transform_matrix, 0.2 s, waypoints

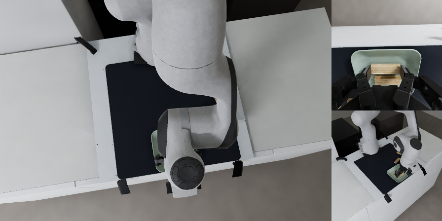R 378 67 26, -22 -5 -97, 16 -99 1, 59. Camera 480 46 944, -26 -2 -97, -2 100 -1
matrix: 0.963 0.160 -0.218 0.378 0.154 -0.987 -0.046 0.067 -0.223 0.011 -0.975 0.026; gripper: 0.059

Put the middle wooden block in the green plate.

matrix: 0.964 0.171 -0.202 0.381 0.168 -0.985 -0.033 0.065 -0.205 -0.002 -0.979 0.026; gripper: 0.073
